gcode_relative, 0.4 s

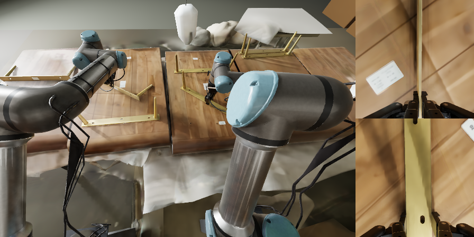R 671 -299 142, 0 0 -100, -74 67 0, 41. L 826 311 165, 0 0 -100, -82 57 0, 6. Camera 79 -8 878, 54 -9 -84, -10 -99 4

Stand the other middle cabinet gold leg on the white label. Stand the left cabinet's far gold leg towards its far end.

T1 G91 G1 X-5.0 Y-0.3 Z10.6 A0.0 B0.1 C0.9 S31.3
T2 G91 G1 X4.4 Y-1.2 Z10.8 A-0.5 B-0.7 C0.6 S0.1
